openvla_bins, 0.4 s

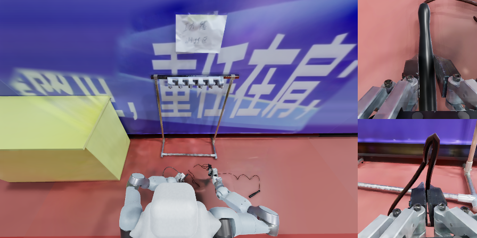R 295 452 1333, -20 -51 84, 98 -16 13, 3. L 50 649 1461, 40 26 88, 71 52 -48, 18. Camera 1550, 0 -66 -75

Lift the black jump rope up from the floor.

128 128 128 128 128 128 0 125 135 132 129 129 128 0
